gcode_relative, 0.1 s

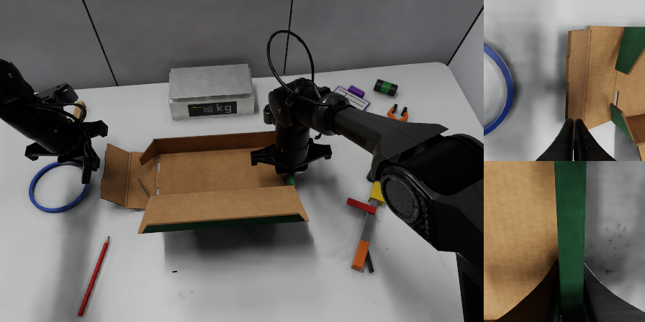R 399 -140 16, 0 -3 -100, -2 -100 3, 8. L 417 214 92, -1 -33 -94, 2 -94 33, 0. Camera 12 -8 677, 54 -6 -84, -10 -99 0

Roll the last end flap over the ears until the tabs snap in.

T1 G91 G1 X0.0 Y0.0 Z0.0 A0.0 B0.0 C0.1 S0.0
T2 G91 G1 X-0.6 Y-1.7 Z-8.8 A-0.8 B0.2 C0.0 S0.0
